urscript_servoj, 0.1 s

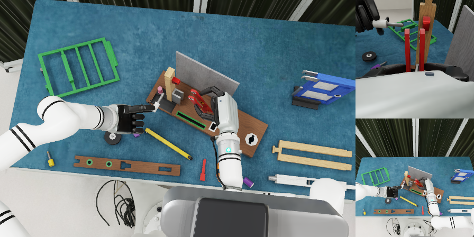R joints 52 -105 28 -106 -26 84 -13, 459 -18 192, 30 89 -34, 95 -30 5, 24, tips -9 79 132, -8 126 138, -15 90 84, -33 89 79, -52 94 76. L joints -48 -67 -51 -88 -108 52 55, 417 102 210, 34 -94 -8, 9 12 -99, 14, tips -7 74 133, -5 113 140, 6 84 87, 23 85 82, 42 91 79. Camera 202 15 1118, 21 2 -98, 10 -99 0
servoj([0.9138, -1.8393, 0.4969, -1.8503, -0.4573, 1.4718, -0.2323]) # right
rq_move(196) # right
set_thumb([-0.009, 0.079, 0.132]) # right
set_index([-0.008, 0.126, 0.138]) # right
set_middle([-0.015, 0.090, 0.084]) # right
set_ring([-0.033, 0.089, 0.079]) # right
set_little([-0.052, 0.094, 0.076]) # right
servoj([-0.8305, -1.1773, -0.8951, -1.5386, -1.8839, 0.9011, 0.9530]) # left
rq_move(221) # left
set_thumb([-0.007, 0.074, 0.133]) # left
set_index([-0.005, 0.113, 0.140]) # left
set_middle([0.006, 0.084, 0.087]) # left
set_ring([0.023, 0.085, 0.082]) # left
set_little([0.042, 0.091, 0.079]) # left

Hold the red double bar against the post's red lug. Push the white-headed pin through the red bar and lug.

servoj([0.9384, -1.8881, 0.5300, -1.7935, -0.4439, 1.4729, -0.2164]) # right
rq_move(255) # right
set_thumb([-0.009, 0.078, 0.132]) # right
servoj([-0.8390, -1.1964, -0.9094, -1.5124, -1.9156, 0.9181, 0.9475]) # left
rq_move(255) # left
